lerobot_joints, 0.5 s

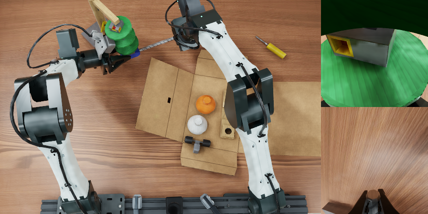R joints 21 143 128 -47 -6 89, 553 -24 65, 40 28 -87, -82 -31 -48, 11. L joints 7 128 77 0 72 48, 481 153 94, 33 -91 -27, -94 -34 1, 33. Camera 20 2 890, 32 4 -95, -1 -100 -5
{"right_j1.pos": 21.2, "right_j2.pos": 143.4, "right_j3.pos": 128.1, "right_j4.pos": -47.0, "right_j5.pos": -5.7, "right_j6.pos": 88.8, "right_grip.pos": 12, "left_j1.pos": 6.6, "left_j2.pos": 127.7, "left_j3.pos": 77.0, "left_j4.pos": 0.2, "left_j5.pos": 71.8, "left_j6.pos": 47.6, "left_grip.pos": 35}

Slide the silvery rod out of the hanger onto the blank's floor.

{"right_j1.pos": 15.1, "right_j2.pos": 143.5, "right_j3.pos": 130.2, "right_j4.pos": -48.0, "right_j5.pos": -2.2, "right_j6.pos": 83.8, "right_grip.pos": 0, "left_j1.pos": 8.1, "left_j2.pos": 128.0, "left_j3.pos": 76.8, "left_j4.pos": 0.1, "left_j5.pos": 73.5, "left_j6.pos": 48.4, "left_grip.pos": 23}
